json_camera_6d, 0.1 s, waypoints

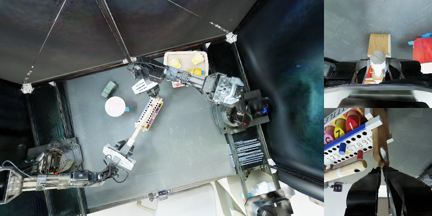R -30 -56 838, 22 46 86, 87 -49 4, 0. L -149 163 850, 37 -47 80, -86 -49 11, 26. Camera 1002, 0 -9 -100
{"right": {"position": [-0.030, -0.056, 0.838], "rotation": [-0.445, -0.737, 0.508, 0.868, -0.495, 0.043], "gripper": 0.000}, "left": {"position": [-0.149, 0.163, 0.850], "rotation": [-0.346, 0.733, 0.585, -0.863, -0.493, 0.107], "gripper": 0.026}}

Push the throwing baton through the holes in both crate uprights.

{"right": {"position": [-0.029, -0.056, 0.842], "rotation": [-0.438, -0.744, 0.505, 0.874, -0.484, 0.044], "gripper": 0.000}, "left": {"position": [-0.145, 0.157, 0.848], "rotation": [-0.329, 0.746, 0.579, -0.868, -0.481, 0.126], "gripper": 0.000}}
